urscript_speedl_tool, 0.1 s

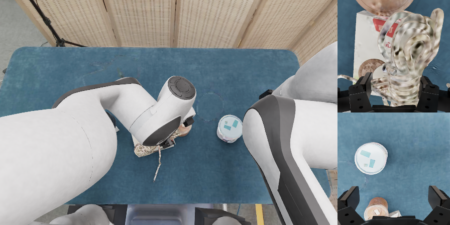R 255 541 161, 0 100 1, -11 1 -99, 85. L -32 732 182, -21 97 -10, 49 1 -87, 52. Camera 850, 1 94 35, 100 -1 0

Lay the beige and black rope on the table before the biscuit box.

speedl(in_tool([0.000, 0.000, 0.000, 0.00, 0.00, 0.00]), a=5) # right
rq_move(0) # right
speedl(in_tool([-0.068, 0.123, 0.025, 0.04, 0.04, 0.30]), a=5) # left
rq_move(204) # left
